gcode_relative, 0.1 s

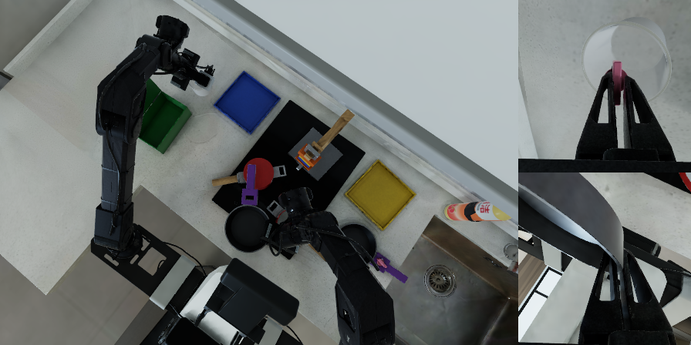R 198 -3 108, -46 31 -83, 9 -91 -40, 4. L 490 456 86, 35 -7 -94, -94 -8 -34, 6. Camera 235 47 900, 14 9 -99, 56 -83 0

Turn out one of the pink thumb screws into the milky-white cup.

T1 G91 G1 X0.0 Y0.0 Z0.0 A0.0 B0.0 C0.0 S0.0
T2 G91 G1 X0.7 Y0.4 Z-1.9 A0.0 B0.0 C0.0 S0.0
